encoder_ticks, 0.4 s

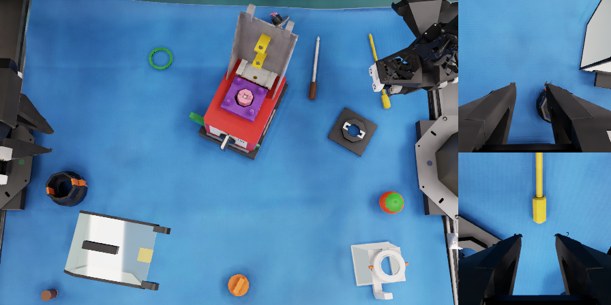R joints -45 -18 56 2 53 35, 139 -327 69, -2 0 -100, 13 -99 0, 26. L joints -8 -50 47 2 61 -7, -9 262 227, 0 -49 -87, -100 -1 1, 22. Camera -153 3 790, 22 -1 -97, 1 -100 1
1532,1840,2679,2073,2654,2441,26,1959,1473,2587,2066,2747,1973,22

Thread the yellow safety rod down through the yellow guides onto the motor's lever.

1532,1861,2693,2077,2623,2439,27,1959,1473,2587,2066,2747,1973,24
